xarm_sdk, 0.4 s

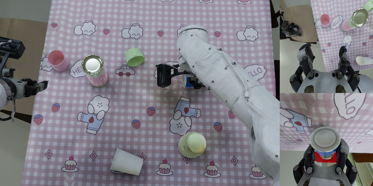R 533 -193 62, 1 -22 -98, 100 4 0, 71. L 458 310 202, 49 -9 -87, -17 -98 0, 86. Camera 225 -11 924, 28 1 -96, 4 -100 0
right.set_servo_cartesian([532.7, -193.2, 61.7, -180.0, 12.6, 92.3])
right.set_gripper_position(502)
left.set_servo_cartesian([458.2, 309.7, 202.3, -179.9, -30.0, -10.1])
left.set_gripper_position(605)

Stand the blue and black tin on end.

right.set_servo_cartesian([527.5, -169.6, 74.5, -180.4, -0.1, 80.6])
right.set_gripper_position(214)
left.set_servo_cartesian([458.3, 309.8, 202.4, -179.8, -30.0, -10.1])
left.set_gripper_position(614)
